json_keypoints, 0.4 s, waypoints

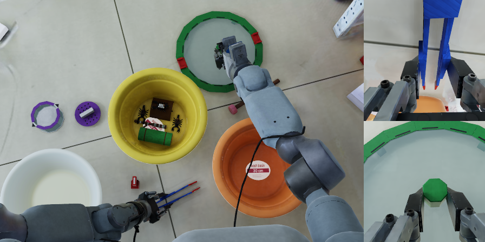R 688 -108 31, 66 19 -73, 28 -96 0, 26. L 205 89 11, 23 -53 -82, 91 41 -1, 29. Camera 112 53 1433, 23 -1 -97, -6 -100 0
{"right": {"points": [609.2, -130.7, 118.8, 681.5, -86.0, 31.0, 694.4, -130.2, 31.3]}, "left": {"points": [177.6, 153.2, 109.0, 227.2, 99.3, 10.8, 182.5, 79.5, 11.3]}}

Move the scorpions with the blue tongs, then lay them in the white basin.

{"right": {"points": [609.2, -130.6, 118.8, 685.1, -98.5, 31.1, 690.8, -117.8, 31.2]}, "left": {"points": [213.2, 152.7, 236.0, 249.2, 100.0, 132.0, 217.8, 70.9, 145.5]}}
